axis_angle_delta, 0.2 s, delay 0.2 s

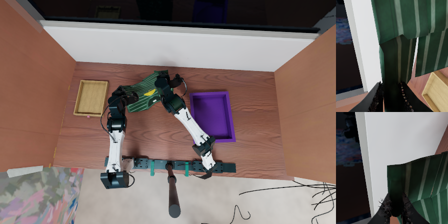R 503 72 368, 92 18 -36, -35 -9 -93, 11. L 421 302 329, 92 15 -35, -35 -5 -94, 14. Camera 73 19 1164, 26 1 -97, 4 -100 0

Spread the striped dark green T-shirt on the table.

right position: -4.7 0.1 -3.8; rotation: -0.10 0.99 0.08 7.0; gripper: 0.0
left position: -3.6 0.7 -3.9; rotation: -0.31 0.90 0.30 8.0; gripper: 0.0
